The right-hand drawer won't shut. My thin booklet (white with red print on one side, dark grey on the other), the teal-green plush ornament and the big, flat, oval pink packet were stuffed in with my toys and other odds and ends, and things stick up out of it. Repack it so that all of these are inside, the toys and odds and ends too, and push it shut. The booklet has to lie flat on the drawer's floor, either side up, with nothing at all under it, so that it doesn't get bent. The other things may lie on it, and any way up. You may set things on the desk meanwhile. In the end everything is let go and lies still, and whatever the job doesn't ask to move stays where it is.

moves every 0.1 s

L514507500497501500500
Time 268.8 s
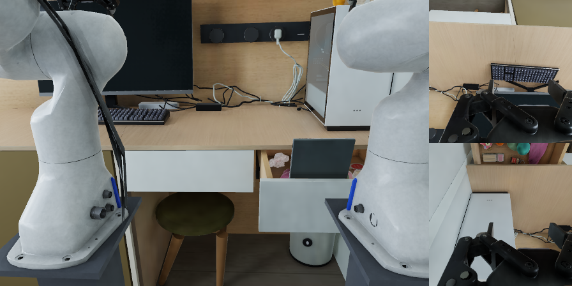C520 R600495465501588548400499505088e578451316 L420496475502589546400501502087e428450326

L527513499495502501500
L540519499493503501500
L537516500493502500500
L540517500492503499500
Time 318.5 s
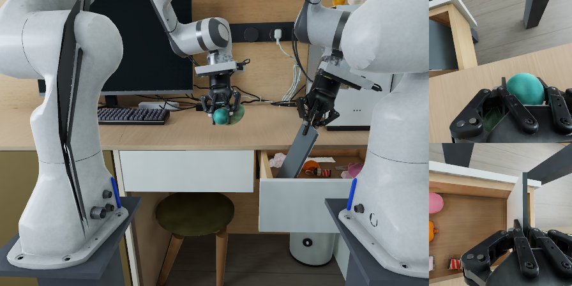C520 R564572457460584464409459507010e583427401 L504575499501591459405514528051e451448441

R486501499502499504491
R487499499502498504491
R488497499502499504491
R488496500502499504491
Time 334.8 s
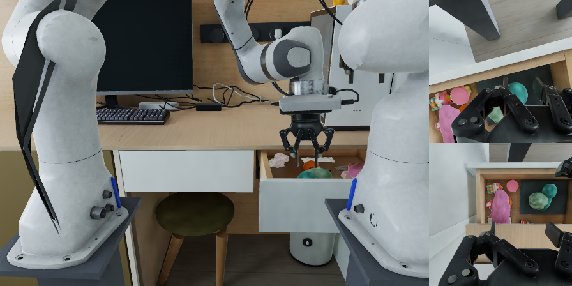C520 R607540468499598478400500506081e588423376 L559588437503598483406508533041e475446420

L460484461531500497476
L462483462530500496484
L465482462529500495476
L467483461528500494482
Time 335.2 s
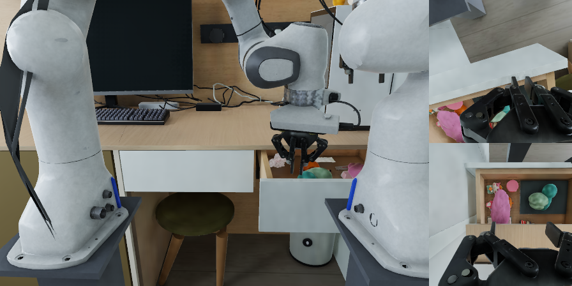C520 R607540468499598478400500506081e588423376 L550587427502599514407497536014e474438403

L472490464525500493481
L476499466522500493491
L483515476513500493492
L488525486506499495500
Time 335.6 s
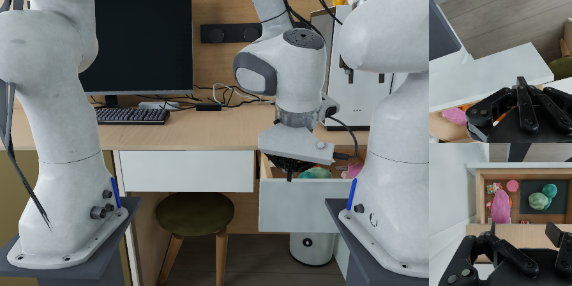C520 R607540468499598478400500506081e588423376 L544588419507593536407493536000e473435392

L492530496502499497500
L496525500
L501523500
L505520498498500497500
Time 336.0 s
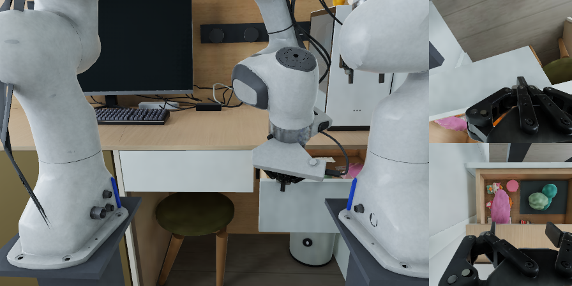C520 R607540468499598478400500506081e588423376 L541594420506592537407492535000e479439391

L506519496498500497500
L505518495499501497500
L505516494
L504514494
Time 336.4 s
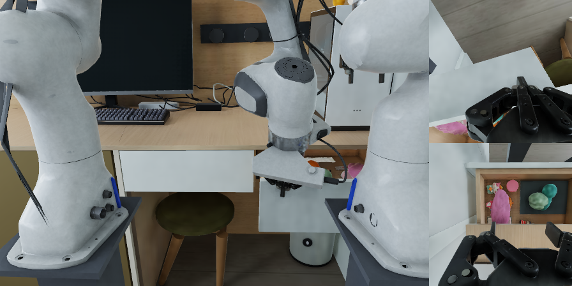C520 R607540468499598478400500506081e588423376 L541599421507592538407493535000e483442390

L504513493
L504512494498500498500
L504511494498500498500
L504508494498501498500
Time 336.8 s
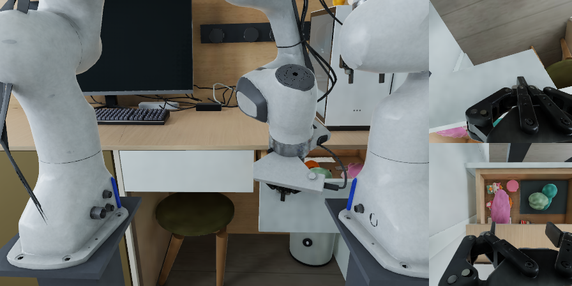C520 R607540468499598478400500506081e588423376 L542602422506592538406492535000e485444390

L503506493498501497500
L503504493498501497500
L502502493498501497500
L502501492498501498500
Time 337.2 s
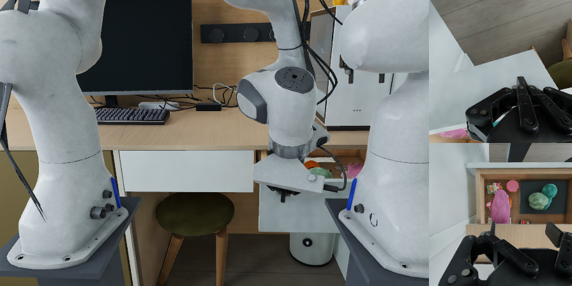C520 R607540468499598478400500506081e588423376 L542603422507592538407493535000e486445390

L502501492
L502501492
L502501492
L502501492
L502501492
L501501493
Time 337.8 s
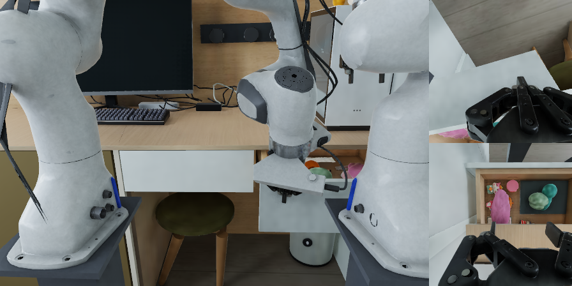C520 R607540468499598478400500506081e588423376 L543603421508593537407494535000e486445390

L500501495
L499501497
L499501499
hold
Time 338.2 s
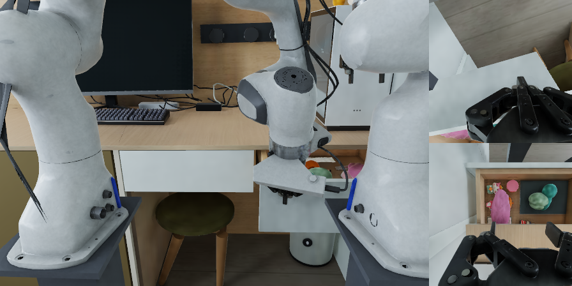C520 R607540468499598478400500506081e588423376 L543603420508593536407494536000e486445389

hold
hold
hold
hold
L500500508
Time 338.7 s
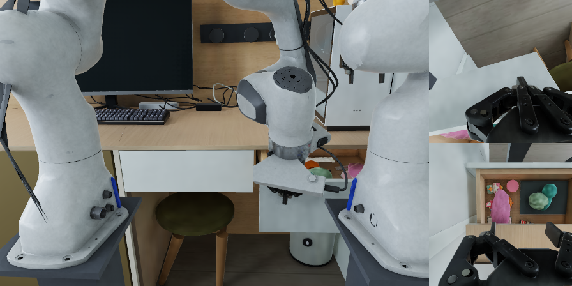C520 R607540468499598478400500506081e588423376 L543603420509593536407495536000e486445389

L500500517
L501500530
L502500540
L503501547
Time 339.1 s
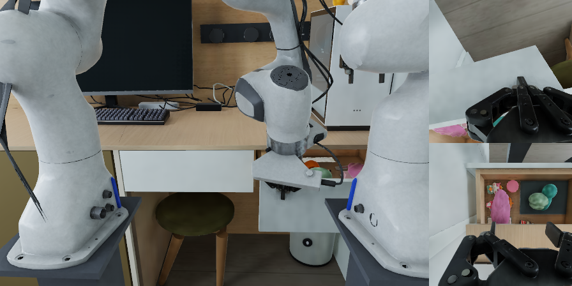C520 R607540468499598478400500506081e588423376 L543603426509593536406496535000e487446391

L504501554
L504501554
L504501558
L504501560
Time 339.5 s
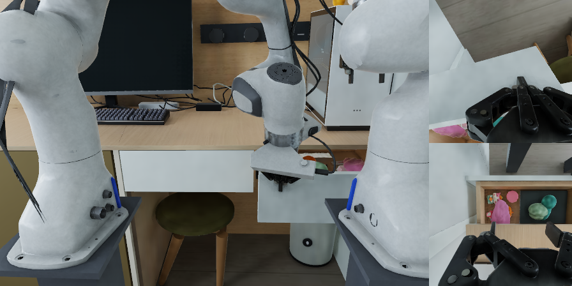C520 R607540468499598478400500506081e588423376 L543603438510593535406496535000e488447397

L503501552
L504501553
L504501555
L503501548
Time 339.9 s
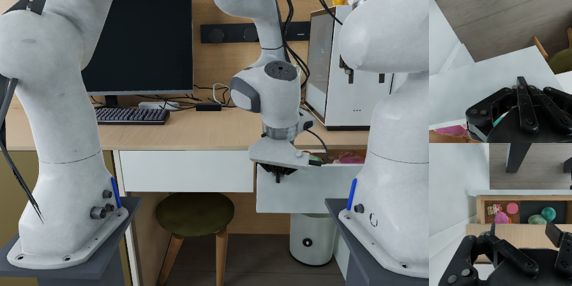C520 R607540468499598478400500506081e588423376 L544603450510593536407496536000e488449403

L504502551
L504502554
L504502548
L504502548
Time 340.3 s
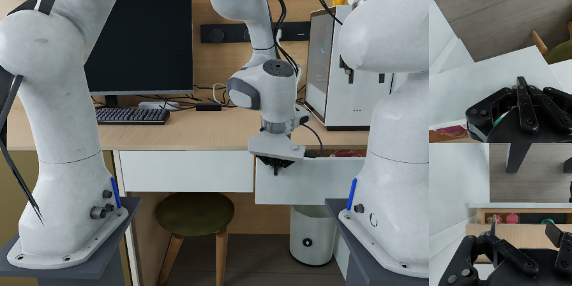C520 R607540468499598478400500506081e588423376 L545603462510593536407496536000e488451409

L503502545
L503502542
L503502537
L503502533
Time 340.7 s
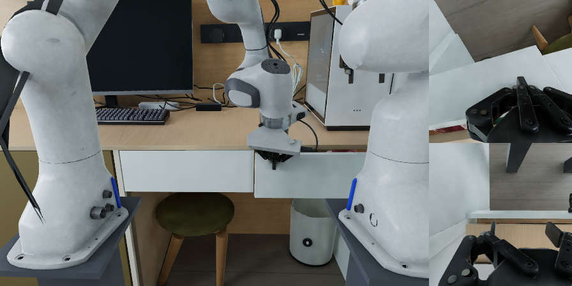C520 R607540468499598478400500506081e588423376 L545603471510593536407496536000e487453415

L503502528
L502502524
L502502520
L502501519
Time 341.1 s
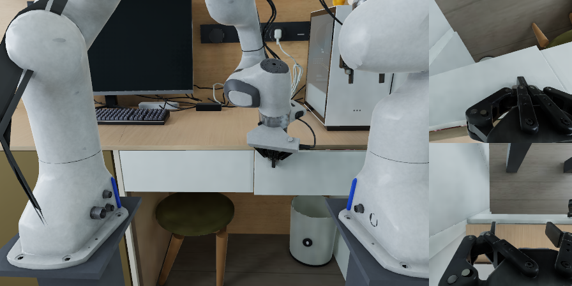C520 R607540468499598478400500506081e588423376 L546603476510593536407496536000e487454418

L501501519
L501500520
L501500521
L501500520
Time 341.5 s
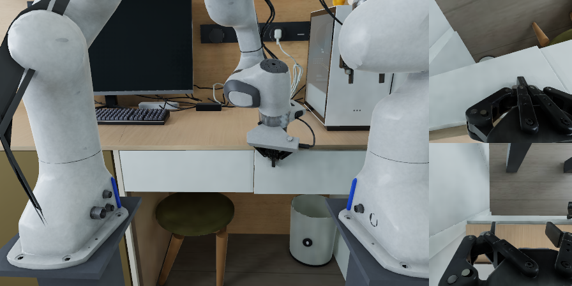C520 R607540468499598478400500506081e588423376 L546604477510593536407496536000e486455419

L500500517
L500500515
L500499513
L500499512
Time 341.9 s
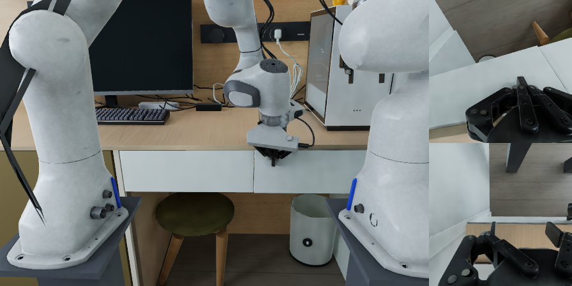C520 R607540468499598478400500506081e588423376 L546604479510593536407496536000e486456420

L500499511
L500499511
L500499511
L500499511
L500499511
L500499511
L499499509
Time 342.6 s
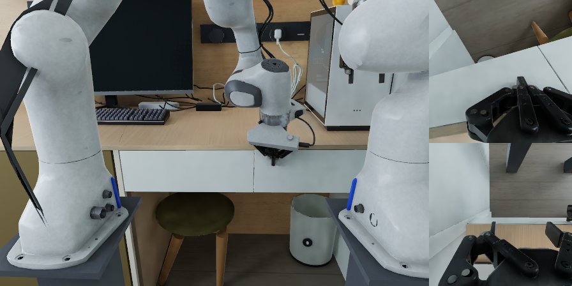C520 R607540468499598478400500506081e588423376 L546604480509593536407496536000e486456421

L499499507
L499499506
L499499506
L499499506
L499499506
L499499506
L499499506
L499499506
L499499506
L499499506
L495494492
L491489479
L491488477
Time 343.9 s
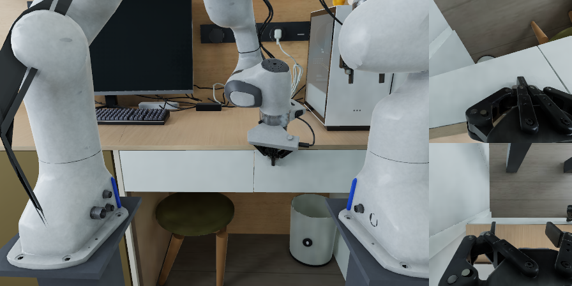C520 R607540468499598478400500506081e588423376 L546604480509593536407495536000e485455421

L485474466498499501520
L480461458495499501520
L473443458490499502540
L468429460487500503540
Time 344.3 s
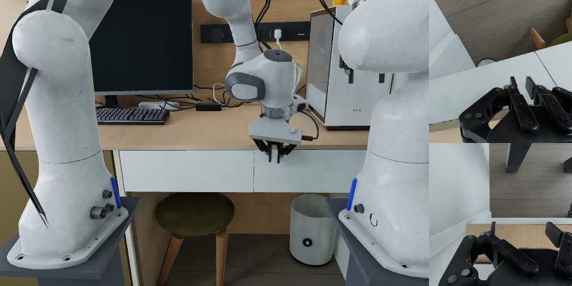C520 R607540468499598478400500506081e588423376 L545596473507595531406496534027e480449419

L469441470489501502540
L465439473489502503540
L464440470488502504540
L472456470490502503536
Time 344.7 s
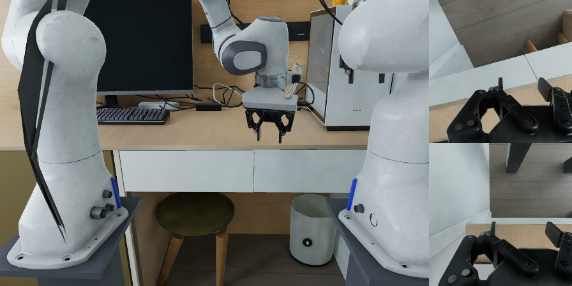C520 R607540468499598478400500506081e588423376 L540579470506598519406499534066e464437417

L478470475495502502526
L482486480499502502516
L486497481499502502507
L489501483
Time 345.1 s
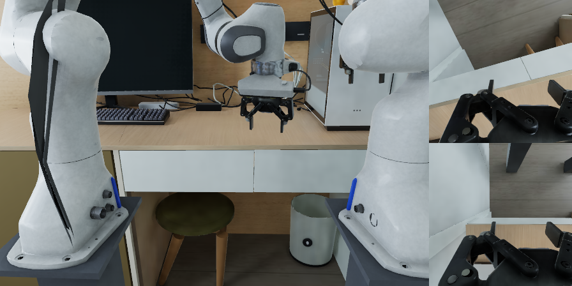C520 R607540468499598478400500506081e588423376 L537573468505598517406499535087e459433414

L490500485
L491499487
L491499488
L491499488
L491499488
L492499488
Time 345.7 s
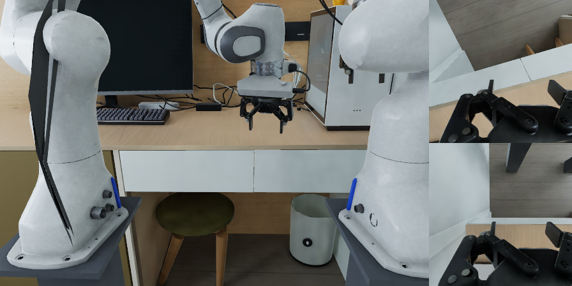C520 R607540468499598478400500506081e588423376 L537574467505599517407499536087e459433414

L492499487
L493498489
L493496491
L494496492
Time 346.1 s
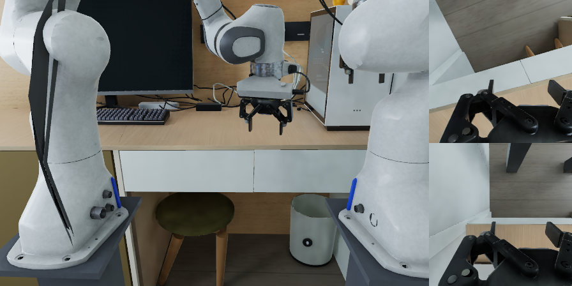C520 R607540468499598478400500506081e588423376 L536574466504599516407498536087e459433413

L494496492
L494496492
L494496492
L494496492
L494496493
L496497495
L498498497
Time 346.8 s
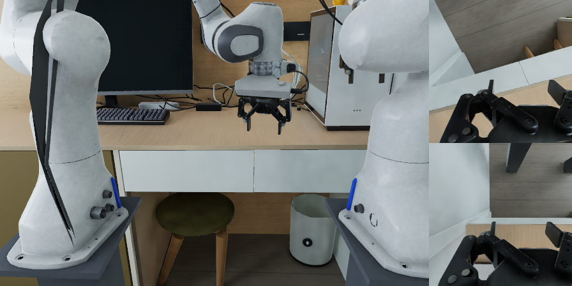C520 R607540468499598478400500506081e588423376 L535573465504599516407498536087e458432412

hold
hold
hold
hold
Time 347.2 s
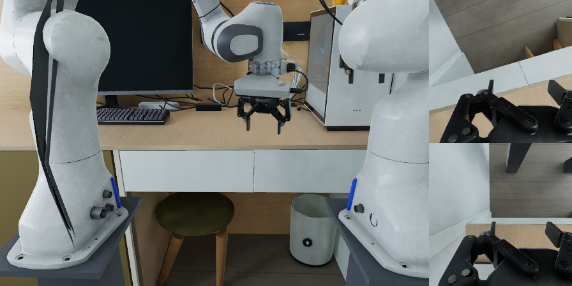C520 R607540468499598478400500506081e588423376 L535573464504599516407498536087e457432412

hold
hold
hold
hold
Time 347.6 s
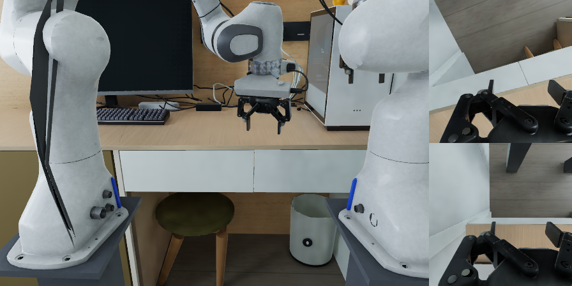C520 R607540468499598478400500506081e588423376 L535573464504599516407498536087e457432412

hold
hold
hold
hold
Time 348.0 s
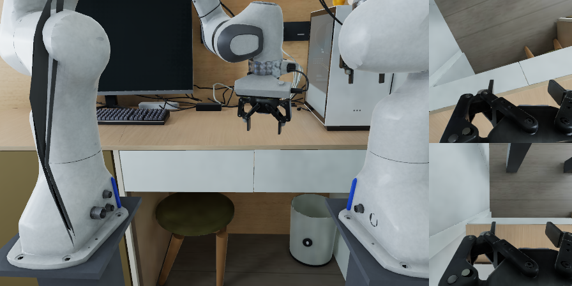C520 R607540468499598478400500506081e588423376 L535573464504599516407498537087e458432411

done
